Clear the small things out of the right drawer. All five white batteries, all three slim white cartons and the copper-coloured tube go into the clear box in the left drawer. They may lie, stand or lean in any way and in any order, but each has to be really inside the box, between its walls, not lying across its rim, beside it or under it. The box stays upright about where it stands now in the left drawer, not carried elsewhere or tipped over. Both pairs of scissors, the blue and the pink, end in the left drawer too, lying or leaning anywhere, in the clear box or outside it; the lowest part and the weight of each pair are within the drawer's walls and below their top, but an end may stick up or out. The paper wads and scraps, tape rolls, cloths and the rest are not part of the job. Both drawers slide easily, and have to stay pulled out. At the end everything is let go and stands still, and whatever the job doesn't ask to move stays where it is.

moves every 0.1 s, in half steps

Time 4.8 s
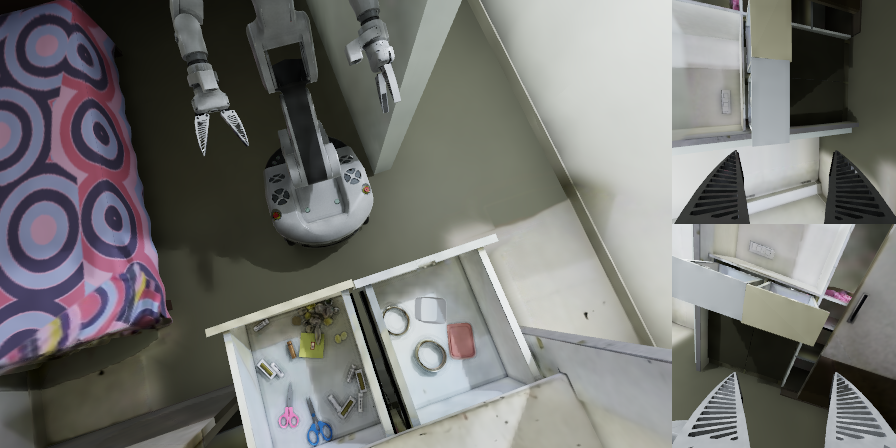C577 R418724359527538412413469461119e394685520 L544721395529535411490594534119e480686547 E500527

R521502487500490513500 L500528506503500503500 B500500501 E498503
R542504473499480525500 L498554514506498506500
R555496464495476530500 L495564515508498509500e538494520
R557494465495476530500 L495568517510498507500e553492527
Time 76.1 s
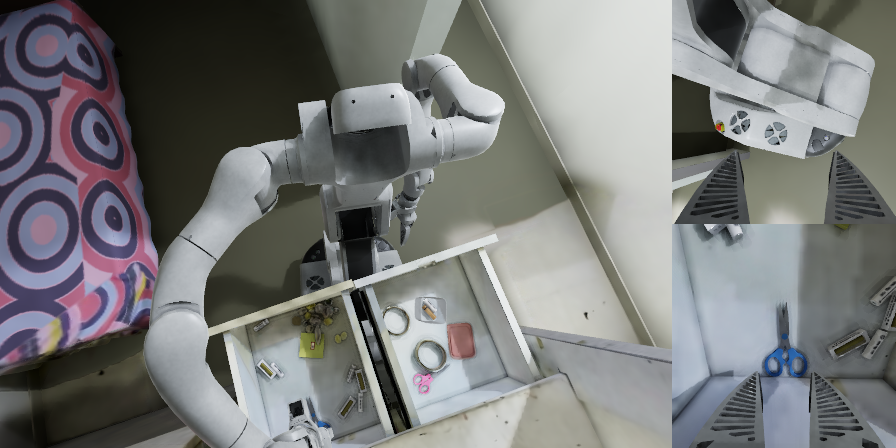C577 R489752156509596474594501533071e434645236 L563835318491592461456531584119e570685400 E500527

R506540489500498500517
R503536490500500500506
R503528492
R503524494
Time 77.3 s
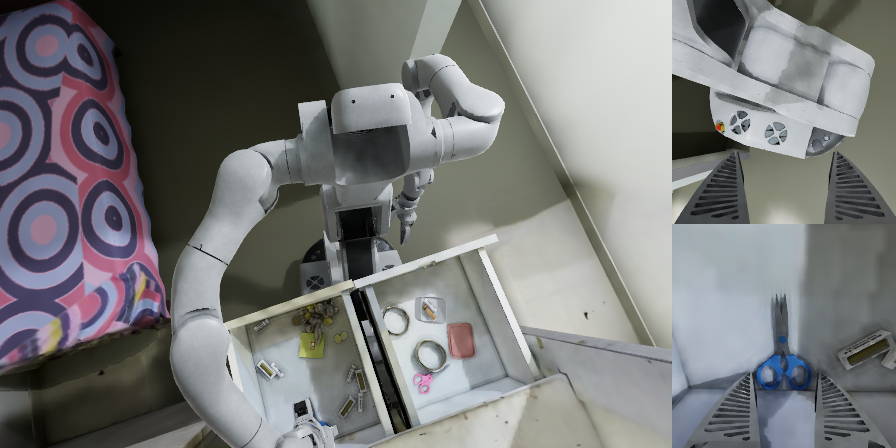C577 R491763153509596474594500533081e440651235 L563835318491592461456531584119e570685400 E500527

R496504497
R496504497
R496504499
R496504499
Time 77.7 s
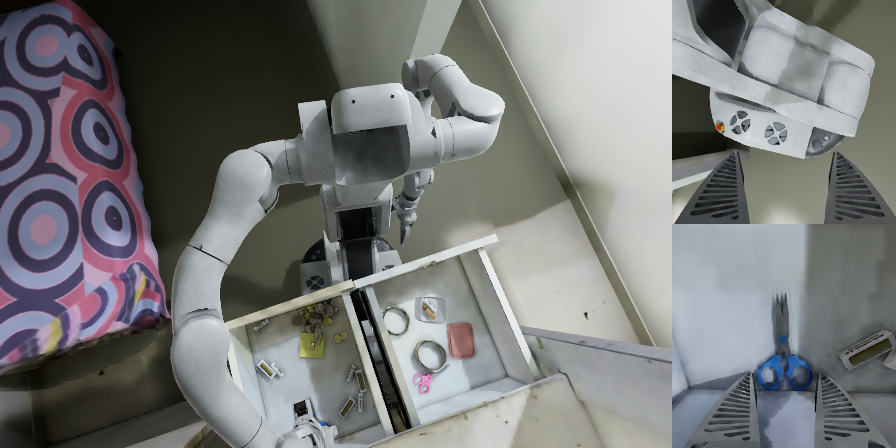C577 R490763153509596474594500533081e440651235 L563835318491592461456531584119e570685400 E500527

hold
hold
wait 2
R500500500500500500460
R500500500500500500460
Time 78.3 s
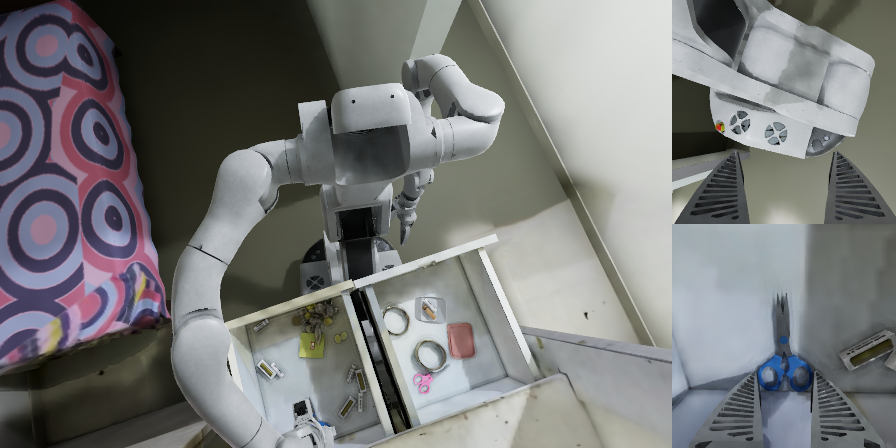C577 R490763153509596474594501533070e440652235 L563835318491592461456531584119e570685400 E500527

R500500500500500500460
R500500500500500500460
R500500500500500500460
R500490500
R500482500
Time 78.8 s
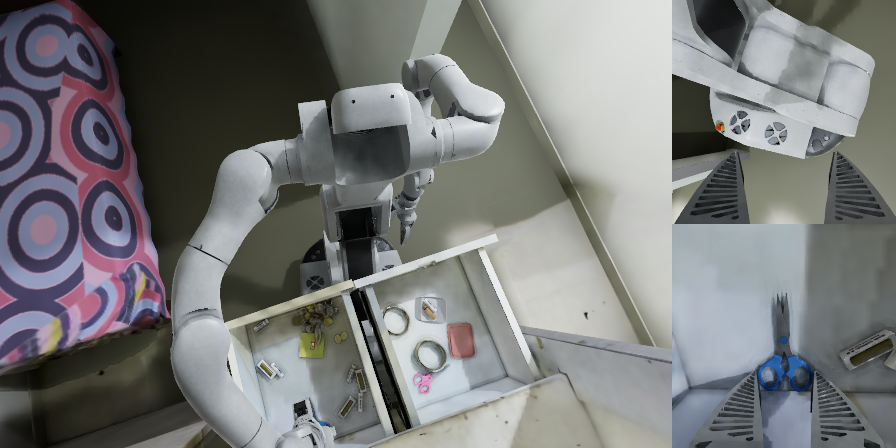C577 R490762152509596473594501533070e439650235 L563835318491592461456531584119e570685400 E500527

R500448516500498500490
R501420536500496500490
R515400551500490500490
R529394559502486500490
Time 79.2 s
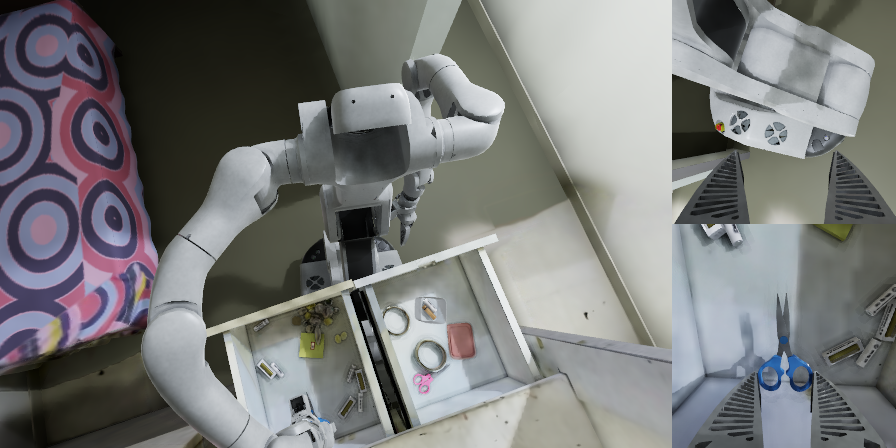C577 R490751159508596474593502537070e434644237 L563835318491592461456531584119e570685400 E500527

R537392562502484500490
R537392562502484500490e480456513
R523430536500490500490e489478508
R504476513
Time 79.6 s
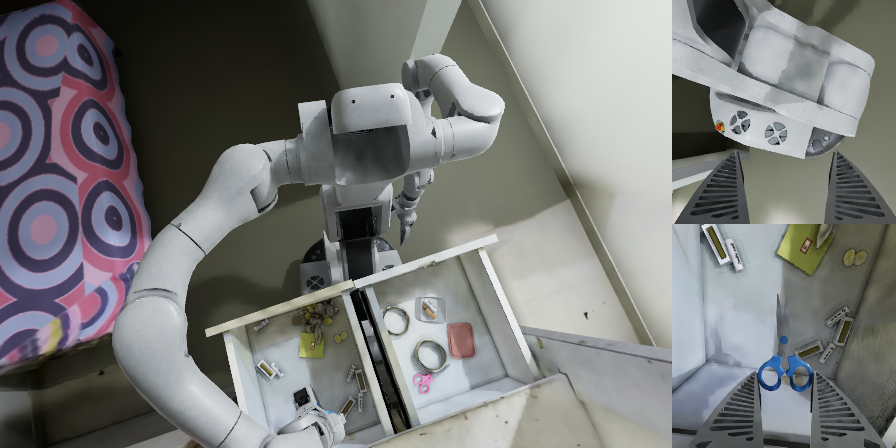C577 R497733169510596476589502545070e430635239 L563835318491592461456531584119e570685400 E500527

R499496504
R501496504
R501496504
R501496504
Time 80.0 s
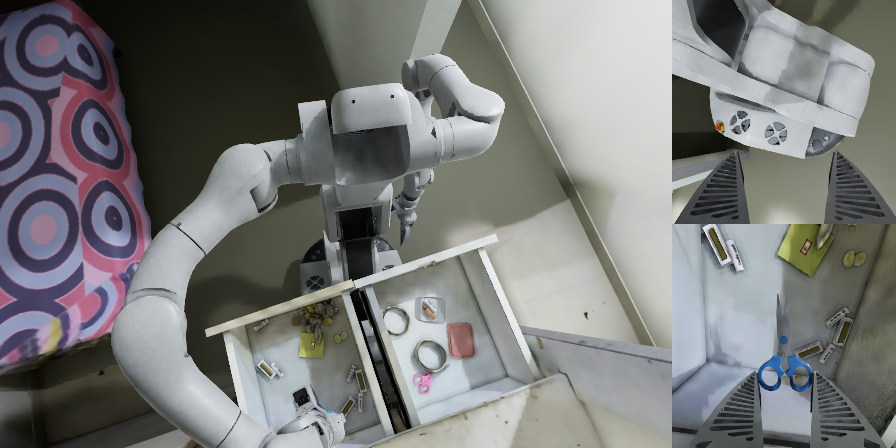C577 R497733170510597476589502545070e430635239 L563835318491592461456531584119e570685400 E500527

hold
R514468524502494500490
R527438547502488500490
R535436548500484500490
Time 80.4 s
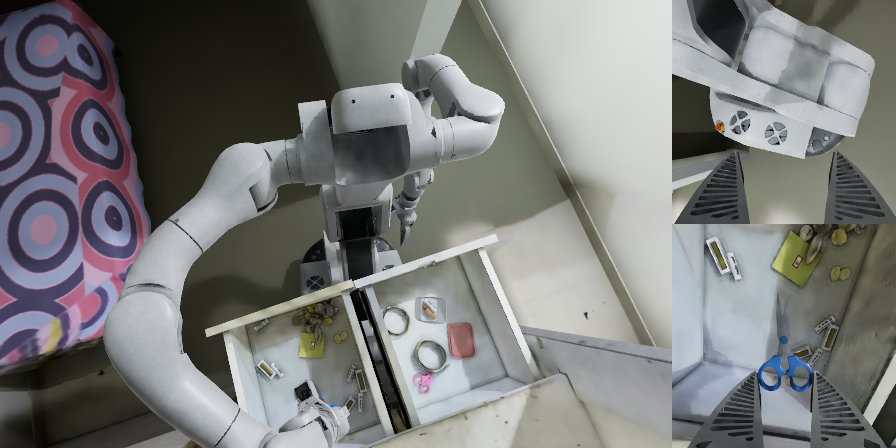C577 R500726176511597478587502550070e430631240 L563835318491592461456531584119e570685400 E500527

R538450544500484502490
R543466547502484502490
R549472548502484500490
R551482548500484500490
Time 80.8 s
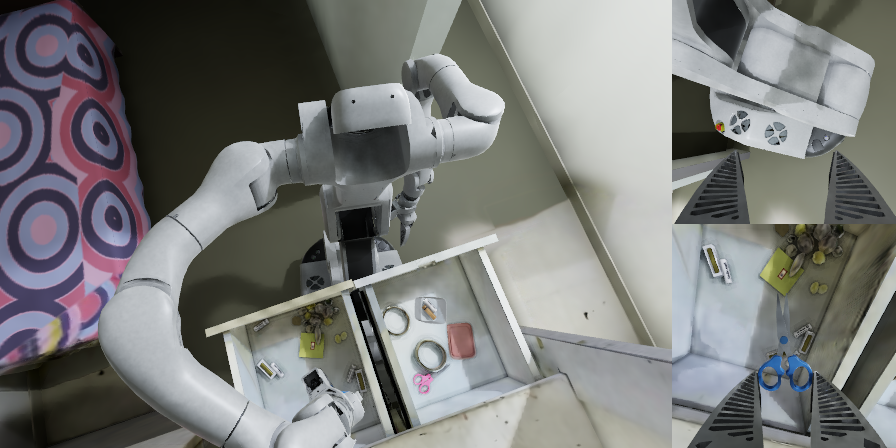C577 R508720186512597481581501559070e432626240 L563835318491592461456531584119e570685400 E500527

R553490549500484502490
R557496549500484500490
R560498548500484500490e526502488
R560498548500484500490e530504486
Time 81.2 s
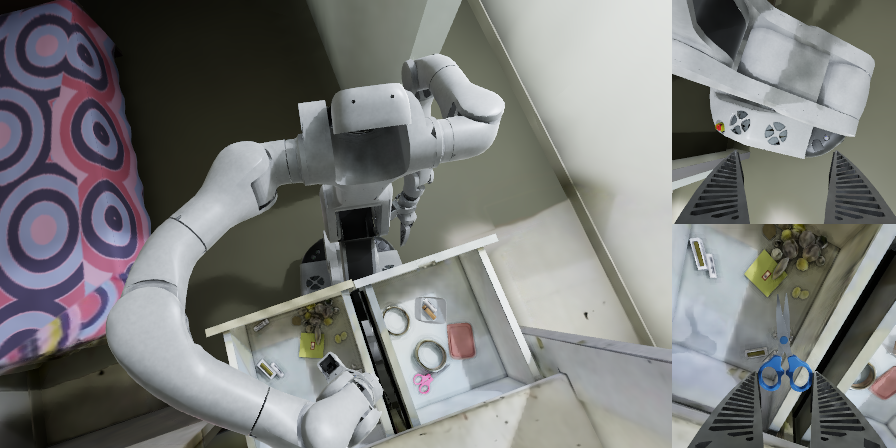C577 R518718194514597482574502567070e436624239 L563835318491592461456531584119e570685400 E500527

R557504551502484500490
R557504551502484500490
R557502549502486500490
R557502549502486500490
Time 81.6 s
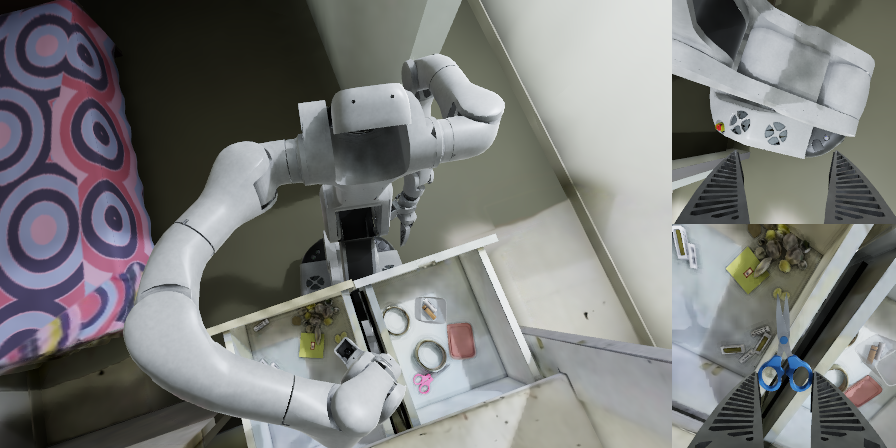C577 R530719206515598485566501575070e443623236 L563835318491592461456531584119e570685400 E500527

R557502549500484500490
R559502551500484500490
R559502553502484500490
R559502551502484498490e542512490
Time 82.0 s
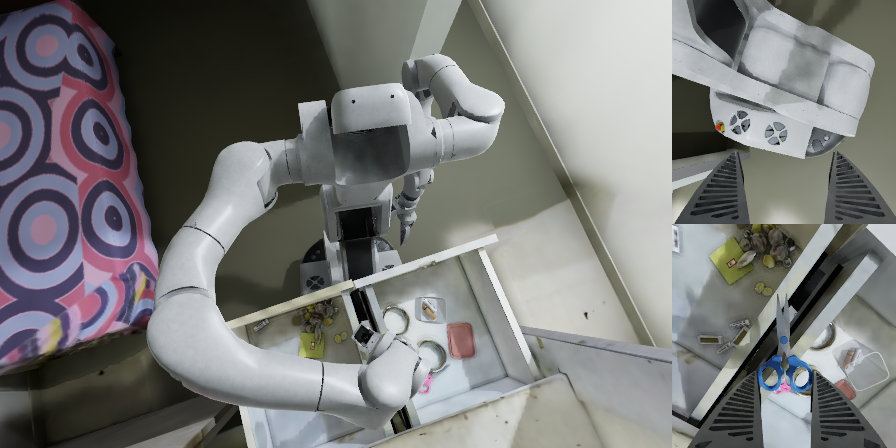C577 R541718215516598487557501582070e451622235 L563835318491592461456531584119e570685400 E500527

R559502551502484498490e542514490
R553506553502484500490
R555504553500484500490
R555502553500484500490
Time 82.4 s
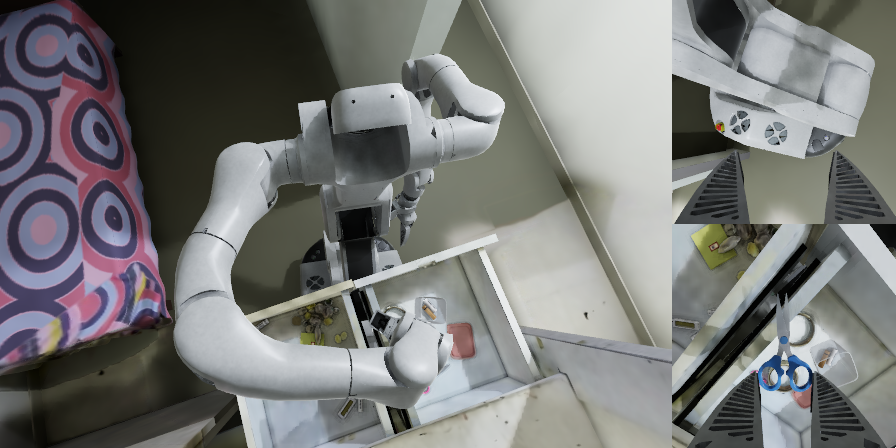C577 R551719225518598489547501588070e460623234 L563835318491592461456531584119e570685400 E500527

R559502553502486500490
R559502553502486498490
R559502553502484498490e553516500
R557502551500484498490e554518502
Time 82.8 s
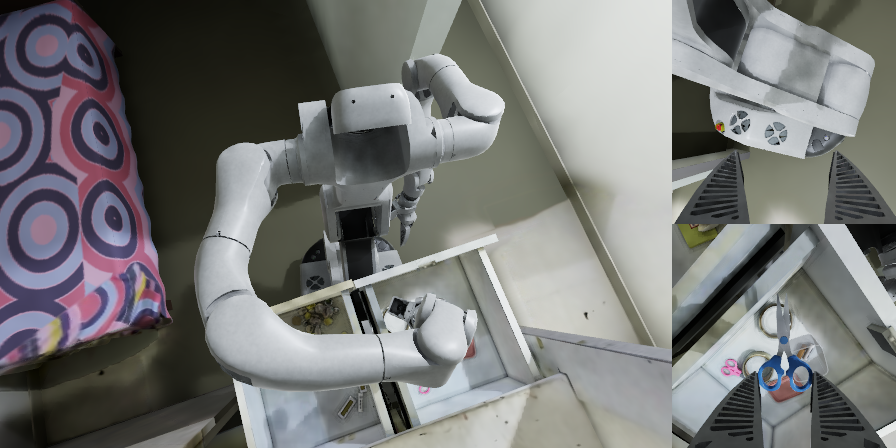C577 R563718236520598492538500593070e470624234 L563835318491592461456531584119e570685400 E500527

R555506551500484500490
R555504551500484500490
R555502551500484498490
R555502551500482498490
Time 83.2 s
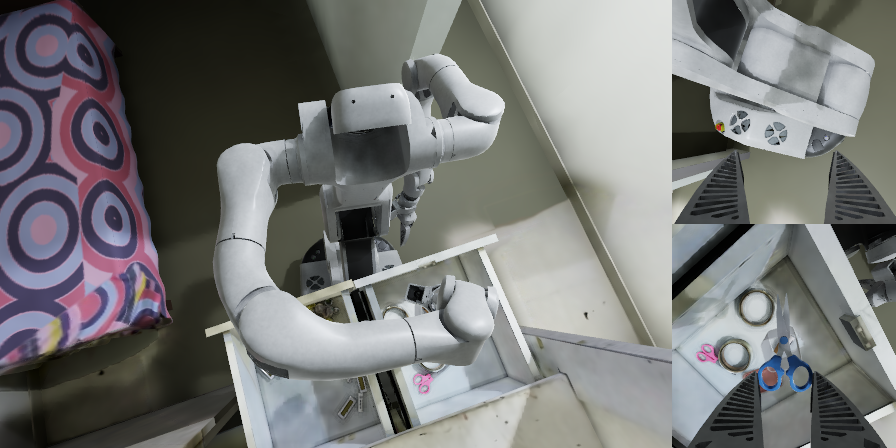C577 R573718246521598495527499596070e481626236 L563835318491592461456531584119e570685400 E500527

R557504551500482498490
R555512549500484500490
R555520549500484500490
R552534544500484498490
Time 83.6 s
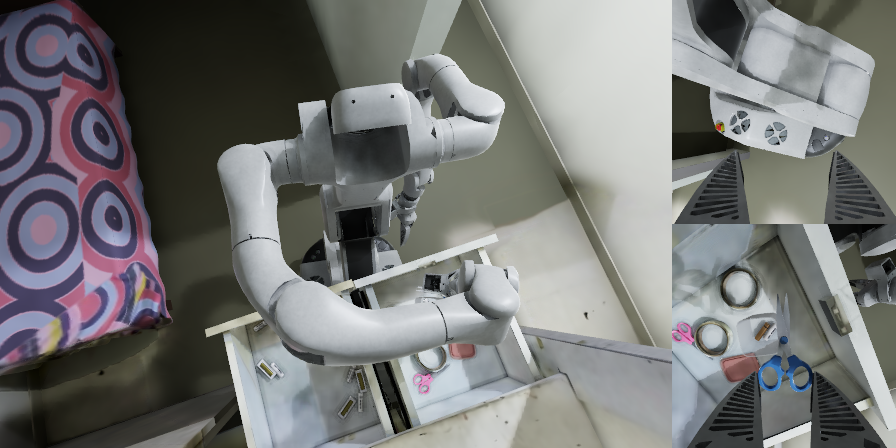C577 R584721254522598497517500599070e492630239 L563835318491592461456531584119e570685400 E500527

R547546539500484498490
R536558532500484498490
R528564527502484498490
R523570520502484498490
